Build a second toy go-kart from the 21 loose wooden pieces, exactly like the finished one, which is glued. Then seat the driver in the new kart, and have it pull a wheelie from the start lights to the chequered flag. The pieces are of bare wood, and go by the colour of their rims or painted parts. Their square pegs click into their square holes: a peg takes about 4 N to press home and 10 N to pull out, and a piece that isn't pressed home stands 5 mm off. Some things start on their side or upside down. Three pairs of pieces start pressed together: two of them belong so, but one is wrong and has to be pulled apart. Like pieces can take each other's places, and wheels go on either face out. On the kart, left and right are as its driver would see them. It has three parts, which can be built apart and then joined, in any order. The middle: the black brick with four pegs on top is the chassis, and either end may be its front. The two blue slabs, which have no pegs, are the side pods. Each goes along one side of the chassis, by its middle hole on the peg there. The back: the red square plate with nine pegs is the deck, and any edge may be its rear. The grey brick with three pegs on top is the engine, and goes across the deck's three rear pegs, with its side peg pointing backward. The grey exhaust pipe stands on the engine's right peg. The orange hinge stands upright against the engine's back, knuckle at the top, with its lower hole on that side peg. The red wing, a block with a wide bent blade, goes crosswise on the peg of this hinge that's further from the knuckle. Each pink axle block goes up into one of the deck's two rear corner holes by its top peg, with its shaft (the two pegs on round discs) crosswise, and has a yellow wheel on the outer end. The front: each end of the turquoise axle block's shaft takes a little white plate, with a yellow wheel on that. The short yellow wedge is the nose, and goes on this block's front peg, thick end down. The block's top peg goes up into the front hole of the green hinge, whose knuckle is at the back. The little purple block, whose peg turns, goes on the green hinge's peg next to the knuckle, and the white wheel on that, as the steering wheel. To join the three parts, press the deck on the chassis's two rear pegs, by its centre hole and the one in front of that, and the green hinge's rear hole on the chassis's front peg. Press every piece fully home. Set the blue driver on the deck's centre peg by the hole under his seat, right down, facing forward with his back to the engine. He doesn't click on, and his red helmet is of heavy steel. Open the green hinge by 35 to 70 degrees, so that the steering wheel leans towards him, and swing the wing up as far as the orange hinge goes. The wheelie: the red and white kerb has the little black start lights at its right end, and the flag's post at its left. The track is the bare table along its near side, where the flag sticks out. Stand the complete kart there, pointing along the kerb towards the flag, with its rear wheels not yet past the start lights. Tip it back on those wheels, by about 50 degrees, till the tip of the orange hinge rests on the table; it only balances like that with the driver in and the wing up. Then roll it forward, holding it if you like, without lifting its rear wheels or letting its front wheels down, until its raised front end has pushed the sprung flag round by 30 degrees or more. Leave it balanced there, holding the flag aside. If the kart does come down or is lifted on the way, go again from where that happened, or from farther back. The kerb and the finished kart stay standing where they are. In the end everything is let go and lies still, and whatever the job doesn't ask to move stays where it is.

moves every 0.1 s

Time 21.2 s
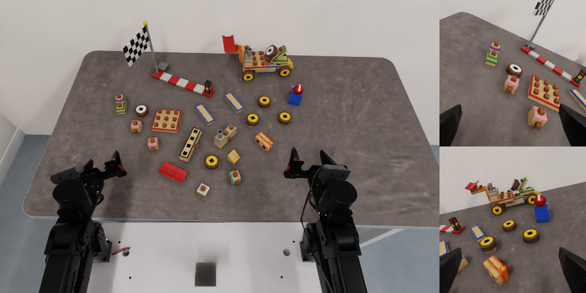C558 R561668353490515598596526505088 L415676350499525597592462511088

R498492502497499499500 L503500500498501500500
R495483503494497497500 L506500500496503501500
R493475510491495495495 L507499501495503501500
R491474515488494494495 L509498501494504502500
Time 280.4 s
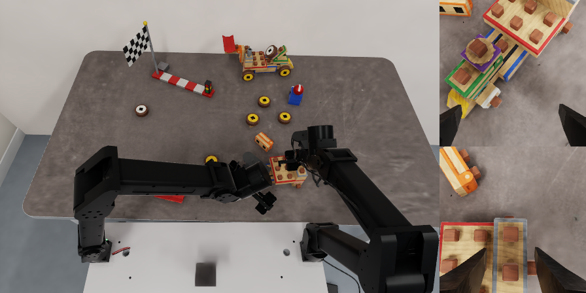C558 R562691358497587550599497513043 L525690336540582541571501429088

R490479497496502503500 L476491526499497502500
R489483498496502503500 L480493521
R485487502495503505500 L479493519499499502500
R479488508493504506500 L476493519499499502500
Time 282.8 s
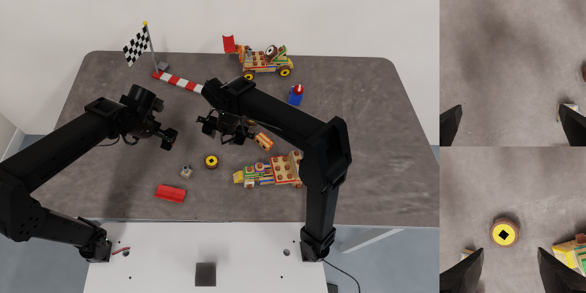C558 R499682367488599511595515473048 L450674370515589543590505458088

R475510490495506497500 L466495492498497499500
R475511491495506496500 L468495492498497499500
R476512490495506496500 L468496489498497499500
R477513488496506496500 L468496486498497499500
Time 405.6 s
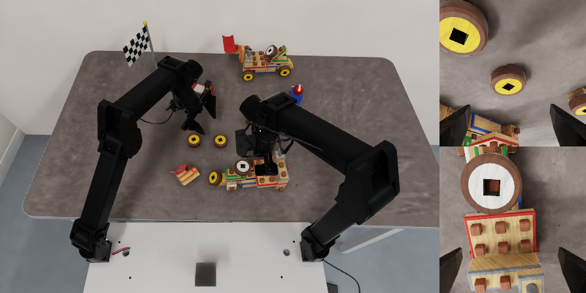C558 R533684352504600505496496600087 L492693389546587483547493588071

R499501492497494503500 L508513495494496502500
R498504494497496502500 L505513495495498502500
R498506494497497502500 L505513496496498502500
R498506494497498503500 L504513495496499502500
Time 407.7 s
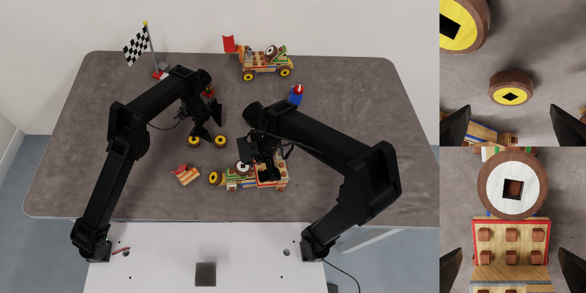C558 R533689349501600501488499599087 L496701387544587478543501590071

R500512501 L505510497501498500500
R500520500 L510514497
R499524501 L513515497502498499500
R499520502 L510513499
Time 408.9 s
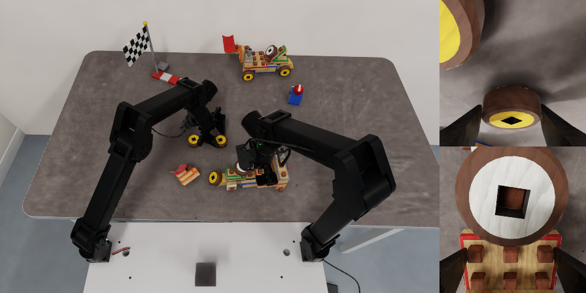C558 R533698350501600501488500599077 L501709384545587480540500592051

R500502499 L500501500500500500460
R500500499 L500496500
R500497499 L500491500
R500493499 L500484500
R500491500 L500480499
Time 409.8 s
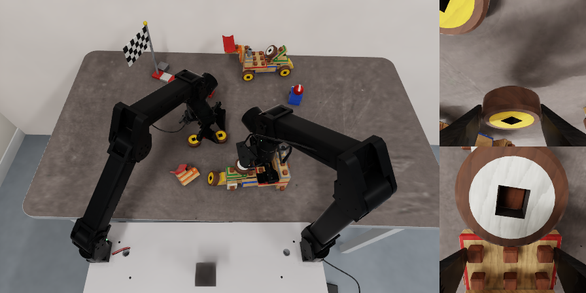C558 R534695349501600499488502599077 L501702384545587480540501592051

R499486501 L500491500
R500487501 L500495499
R499489501 L500496500
R499492502 L500496500
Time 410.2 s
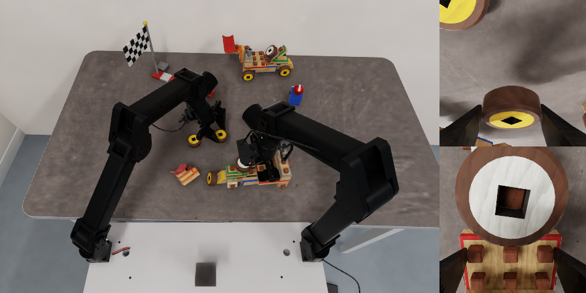C558 R534691349501600498488502599077 L501700384545587480540501592051

R499495502 L500496500
R499495502 L500497500
R499495502
R499495502
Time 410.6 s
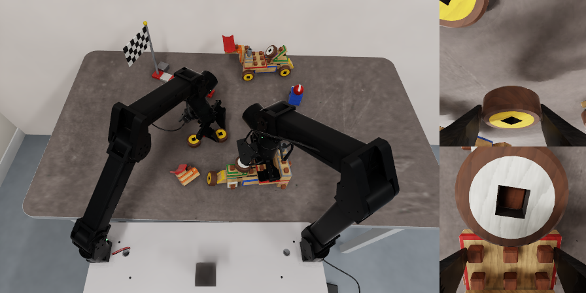C558 R534691349501600499488501599077 L501700384545587480540500592051

R499496502
R499498501
hold
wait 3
L498496504502499497490
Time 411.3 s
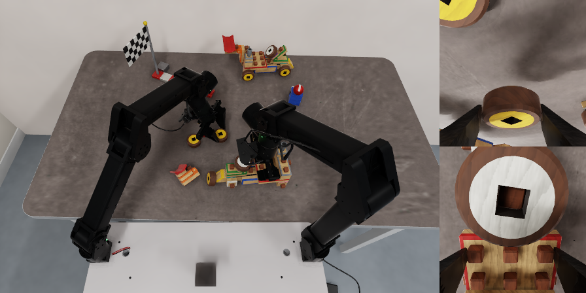C558 R533690350501600500488500599077 L501699384545587480540500592051

L496493507504498494490
L492487513507496489490
L489483517509494485490
L486480516511494483490
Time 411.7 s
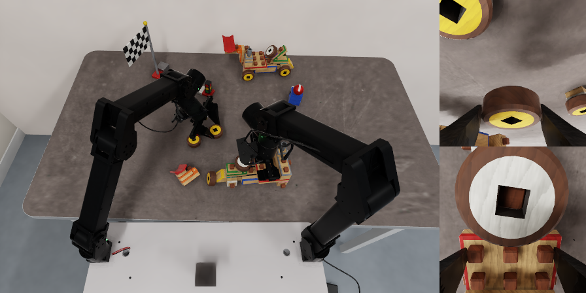C558 R533690350501600500489500599077 L496695387556582490534489593051

L485478514513495481490
R495500501499503501490 L483476508514496481490
R491499503499506503490 L480476505515496481490
R484499504497511507490 L478476499516497482490
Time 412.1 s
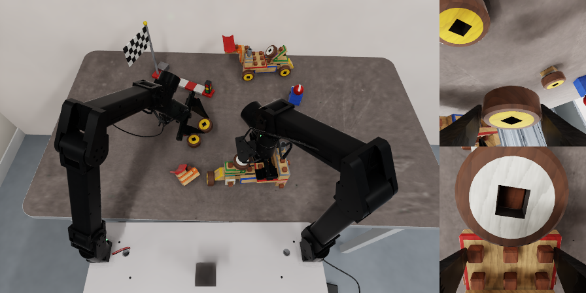C558 R532690350500600499493501600077 L487689387572569506522468592051

R478499505495514509490 L477476495517497482490
R474498506494516510490 L478477489517498484490
R474498506494517510490 L478478485517499485490
R481499503495513508490 L486482490513500489490
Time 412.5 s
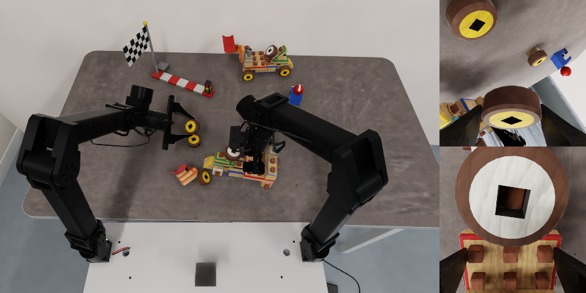C558 R524689352489599494512507599077 L477683382582553520511449586051

R482499503495512508490 L487484487513500490490
R480498504494512508490 L484486480515501489490
R480497504494511508490 L484486481514501490490
R479497504493512508490 L486486480515501491490
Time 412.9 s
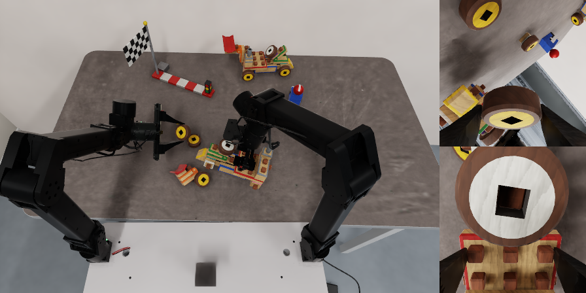C558 R517688354481598491526514596077 L470680373587541528504437578051

R477497504492513509490 L485487474516501491490
R479497503493511508490 L488489478514501492490
R477496504492513509490 L496492489512502494490
R474495505490515510490 L502496495510502496490
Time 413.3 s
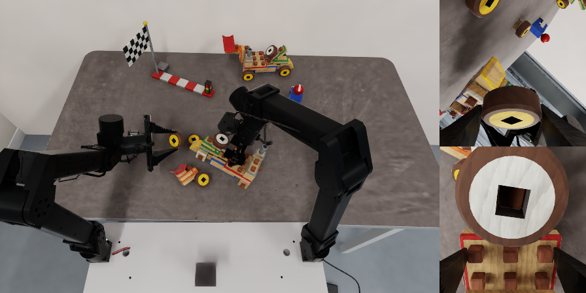C558 R511687356472595487540524588077 L466679366589530533499428569051

R471494505488516511490 L503497498507501497490
R473493505488515511490 L502495500504501498490
R479494503491511509490 L501494501503501499490
R482495501492508508490 L501495501503501499490
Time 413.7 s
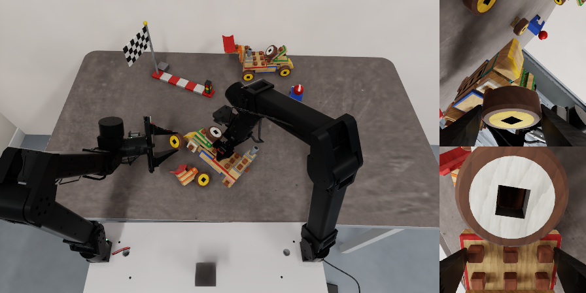C558 R503685358462591482552537577077 L467679366590528533498426568051

R483495502493507507490 L501496501503501499490
R483495502493506507490 L501496501503501499490
R485495501494505507490 L501497500
R488496499495504506490 L500498500
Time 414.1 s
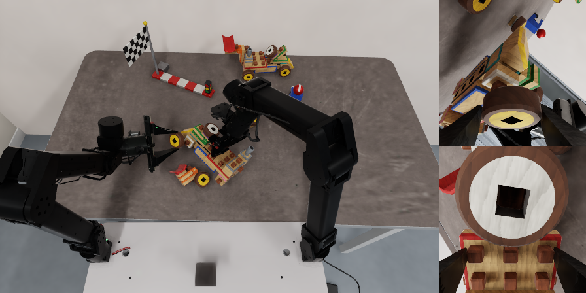C558 R500684359457588480557544570077 L467678366590527533498425566051

R488496500495504506490
R487496501494504506490
R485495501494504507490
R489496499495502506490
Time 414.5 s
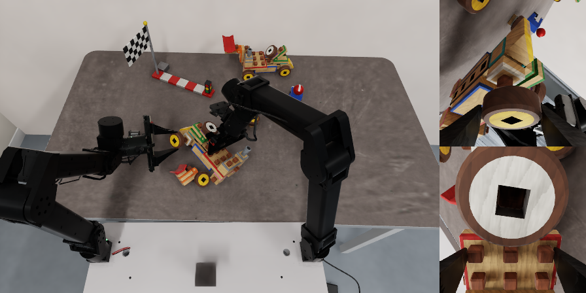C558 R497684360454586478560548564077 L467678366590527533498425566051

R492497499497501505490
R493497498498500505490
R493497498498499505490
R493498498499499505490
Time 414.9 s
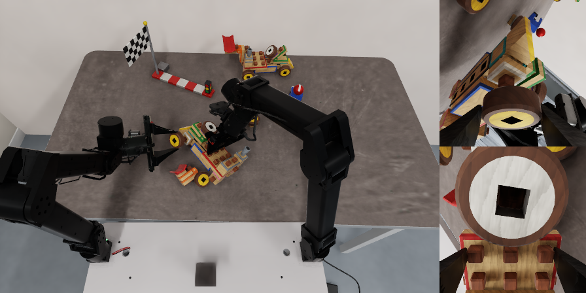C558 R497684360454586478560549563077 L467678366590527533498425566051

R494498498499499504490
R495498499499499503490
R497499499
hold
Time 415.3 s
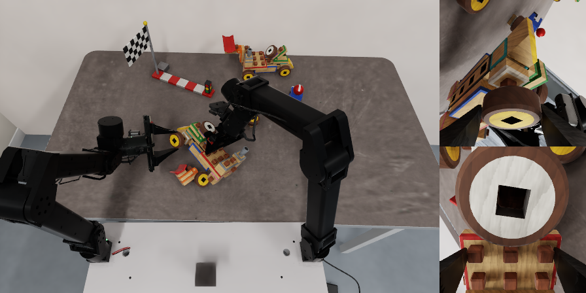C558 R496683359451584477558552563077 L467678366590527533498425566051

hold
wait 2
L501502500497499497490
L502504500495497493490
L502503500496498495490
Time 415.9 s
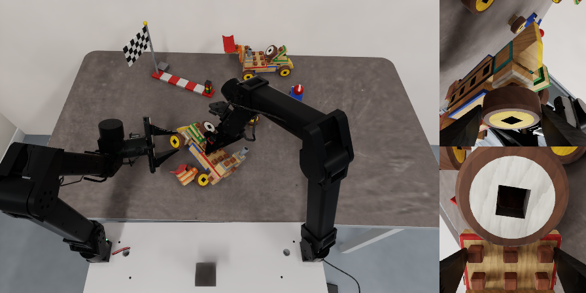C558 R495683359451584477558552563077 L467680366591524534494427568051

L502499501498499497490
L502498501
hold
hold
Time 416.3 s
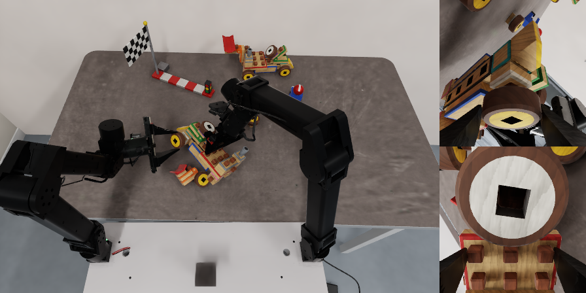C558 R495683359451584476558552563077 L468679366591523534492427568051

hold
hold
hold
L500501500
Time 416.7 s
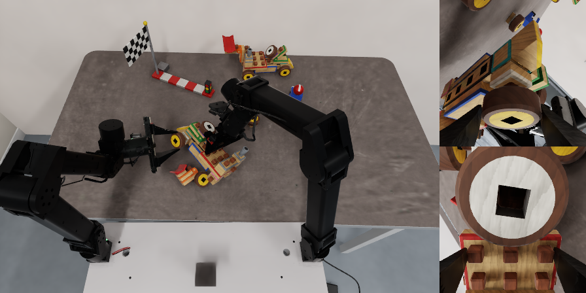C558 R495683359451584476558552563077 L468679366591523534492428569051

L500502501
L501502501
L501502501
L501501502500500501490
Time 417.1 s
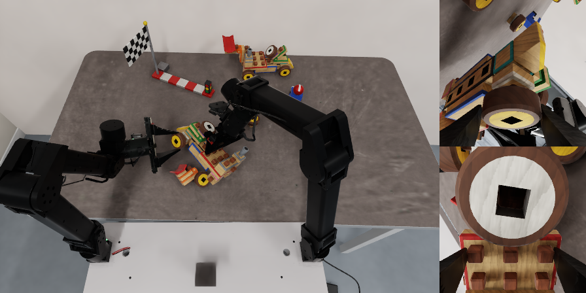C558 R495683359451584476558552563077 L468680366591523534492428569051

L501501502
L502503502499500501490
L502503503
L501502502
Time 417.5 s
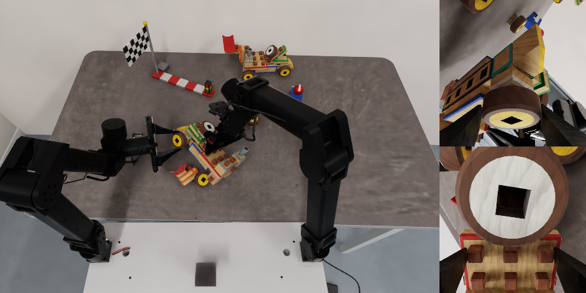C558 R495683359451584476558552563077 L469680367591524533493429570051

hold
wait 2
R498498499500500501490 L500502501501499501490
R496497497499499503490 L501502502502499501490
R490492493499497507490 L500504504502498502490
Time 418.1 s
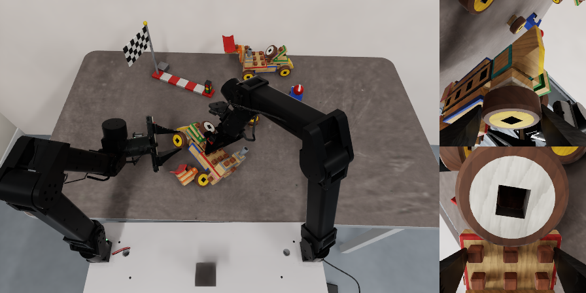C558 R495683359451584476558552563077 L469680367591524534493428569051

R484487489498494511490 L500506506501497502490
R480483486497492513490 L500507507500496503490
R476479482497491516490 L499507509499495503490
R477480483497492515490 L498507508499495503490
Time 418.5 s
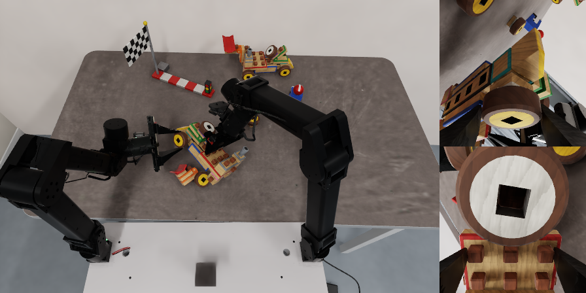C558 R495683359450583476557552564077 L470681368591524534493427568051

R477481484497492515490 L499508508499495502490
R481484487497494512490 L499506506499496502490
R485488489497496510490 L499504504499497502490
R488491492498497508490 L498503503499497501490
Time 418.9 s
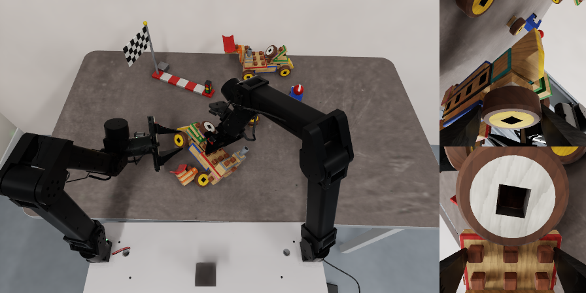C558 R495683360451584476557552564077 L470681368591524534494427568051

R491493494498498506490 L499502502499498501490
R493494495499499505490 L499501501
R495496497499499503490 L499500501499499500490
R497498498499500502490 L499500500
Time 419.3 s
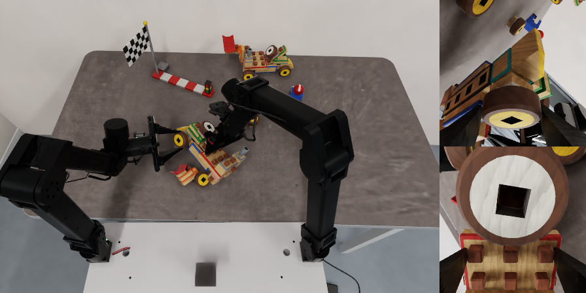C558 R495683359450584476557552564077 L470681368591524534493427568051

R499499500500501500490 L499499499
R501500501500502499490 L500499498500501500490
R504502503500502498490 L500498498
R504502503 L500498498
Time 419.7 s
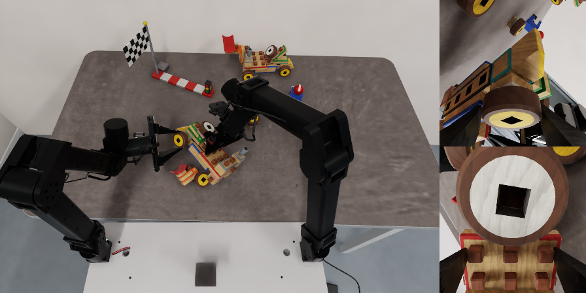C558 R495683359450583476557552563077 L470681368591524534494427568051

R504502502 L500499498
R504502503501502498490 L500499498
R504502503501502498490 L500499498
R504503503501502498490 L500499498
R504503503501502497490
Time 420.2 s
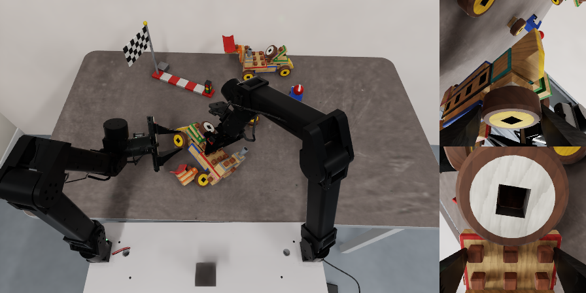C558 R495683359450583476557553563077 L469681368591525534494427568051

R504502503501501497490
R504502503501501497490
R504502503
R504502503
R503502502
R503502502
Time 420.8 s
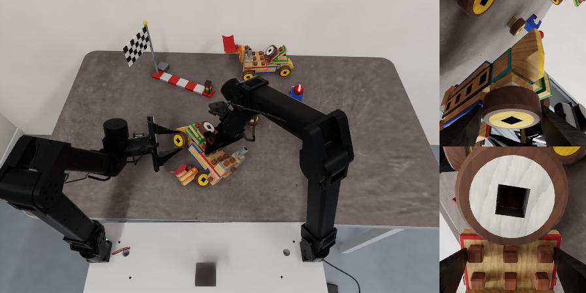C558 R495683359450583476557552563077 L469681368591524535494427568051

R503502502
R503502502
R503502502 L501499499500501499514
R503502502 L501499499500501499514
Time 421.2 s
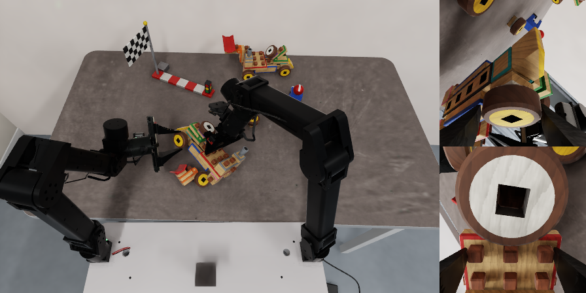C558 R497684360453586478560549563077 L470680367592523533494427568057

R502502502 L500499500500501499511
R491495494498497506490 L498502505499497501500
R486493490497496508490 L499503505499497501500
R489494493498497507490 L499503504
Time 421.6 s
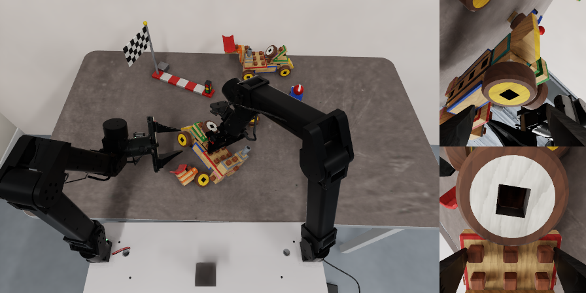C558 R497684361454586479561548562077 L470680367592523533494427568064

R494496496499498504490 L499502502
R500497495499500502490 L490499499
R504496493 L481497496500499501500
R508494492499502502490 L483485495496500504500
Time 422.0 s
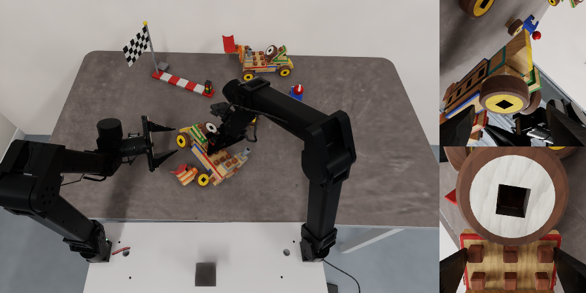C558 R498683359452585478560550562077 L465679367590525535493428569064

R510494493499504502490 L491475496492500506500
R514494498499505501490 L507485498488499510500
R515493504500505501490 L520503500484498514500
R519493508500506501490 L524514498483497517508
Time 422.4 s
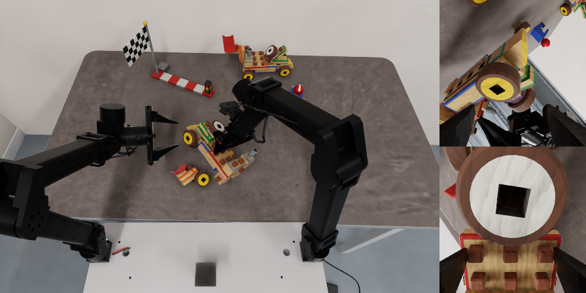C558 R503681359450584481563551559077 L469673368586541531501437578065

R521493510499507501490 L522515496485497517508
R523493511499507500490 L520518492486497518505
R523493512499506500490 L518519490487497519500
R522491512500506501490 L515518488489498520500
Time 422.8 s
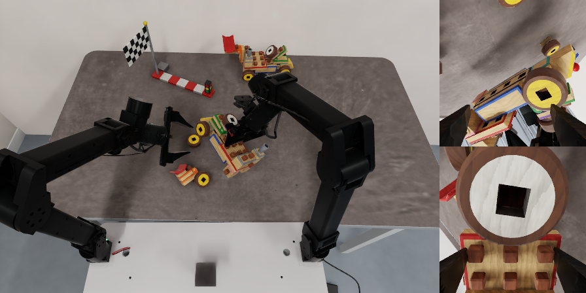C558 R512679364449584485569551552077 L479677365574563524513452587072

R522491513500506501490 L513518486491498521500
R522491512500506501490 L510517484493499522500
R522491511500505501490 L508516483494499522500
R522492510499505501490 L505514481496500522500
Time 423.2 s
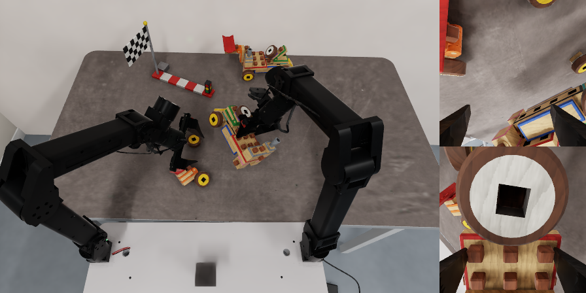C558 R520677369448584490572551547077 L484681360558579519524462589072

R522492510499506501490 L503513481497500523500
R523493510499506501490 L500510481499501523500
R523493511499506501490 L497509481500501523500
R522494511499506501490 L495507481502502523500
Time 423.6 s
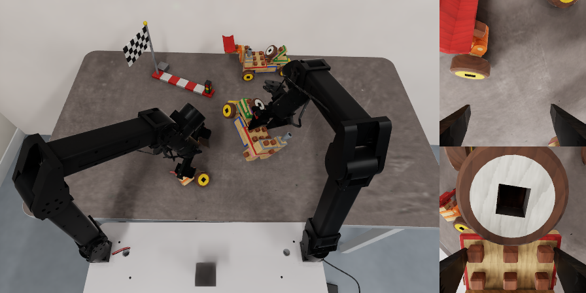C558 R530674374447584495576551540077 L488684352532593517538471588072

R521494511499507501490 L494506481503502523500
R516495512499507501490 L493506482505503522500
R511496514500506501490 L492506484506504522500
R501499512499504501490 L492512487507504520500
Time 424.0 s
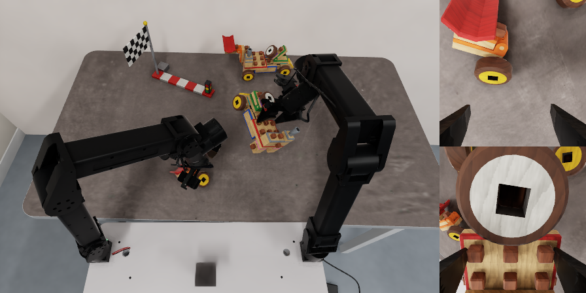C558 R536672380447585499579550534077 L488686345510597522550476583072

R496501510499503501490 L491517490507503516500
R494502508 L491518493506502513500
R495500505 L493510497503501509500
R496500503 L494508501502500505500
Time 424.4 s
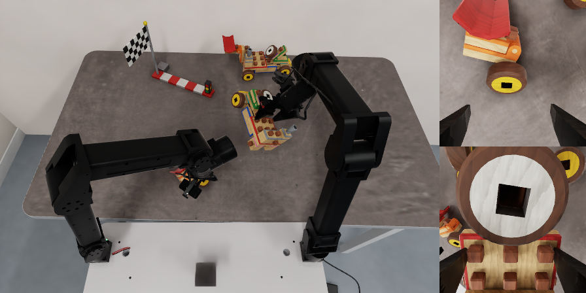C558 R535673382446584500580551533077 L487691342499596527556478580072

R496499503 L494509503502499504500
R496500503 L495510502501500504500
R497500503500502501490 L495509502501500503500
R497500503 L495509502501500503500
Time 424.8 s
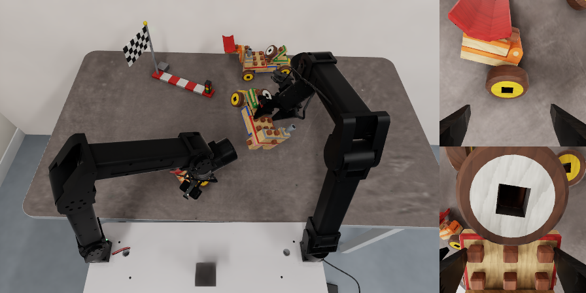C558 R534673383446584500580551532077 L487694342498596528556478580072

R497500502 L495509502501500503500
R497500501 L494509502501500504500
R497500501 L494506502501500504500
R498500501 L494503502501500503500
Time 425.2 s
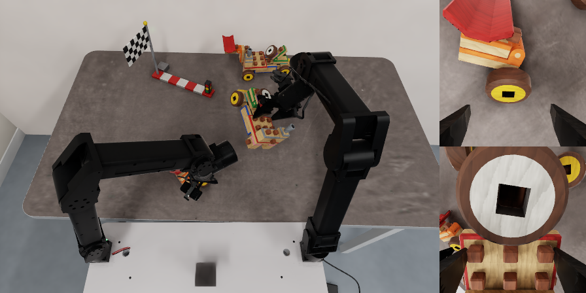C558 R533673383446584501580551531077 L487697343497596528556478580072

L495501501
L495501501
L495500501
L495500501
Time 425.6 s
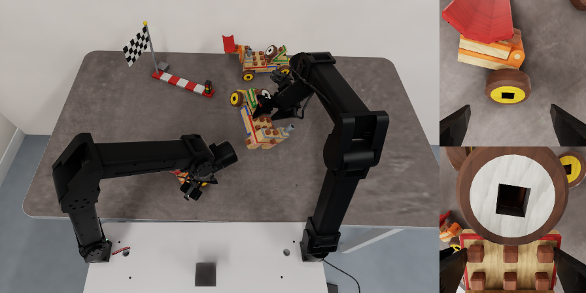C558 R533673383446584500580551531077 L487697343496596529556478580072

L495500500
L497500500
hold
hold
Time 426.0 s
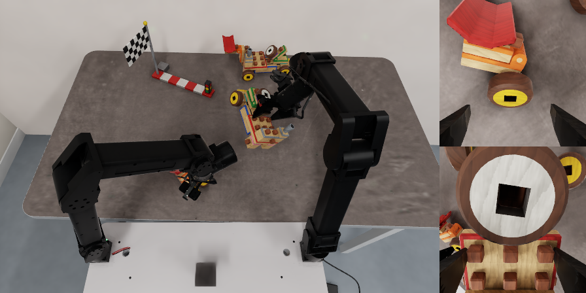C558 R533673384446584501580551531077 L486697343495596529556479580072

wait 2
L499506502
L499512504
L500519506
L501522507500501500500
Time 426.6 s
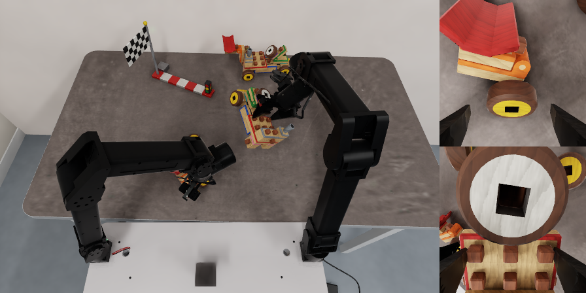C558 R533673384446584501580551531077 L485701344494596529556480580072

L501518506
L501513504
L502508503
L501506502
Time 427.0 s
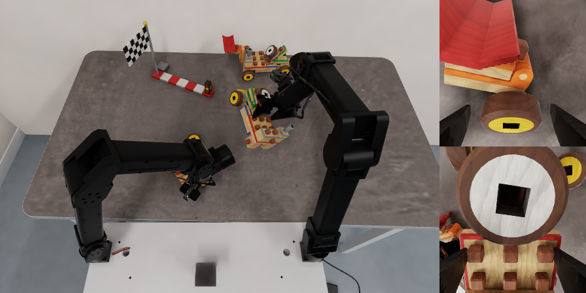C558 R533673384446584501580551531077 L485707346494596529557480579072

L501503501500500499460
L501501500500500499460
L501501499500500499460
L501501499500500500460
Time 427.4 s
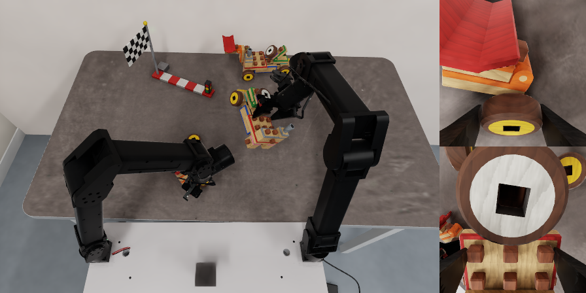C558 R533673384446584501580551531077 L485707346494596529557479579051

L501501499500500500460
L501501500500500500460
L501496500
L501491500
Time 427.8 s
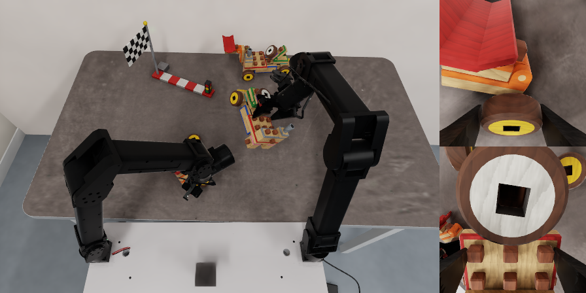C558 R533673384446584501580551531077 L485707346494596529557479579051

L500483499
L499477499
L499478499
L498482498
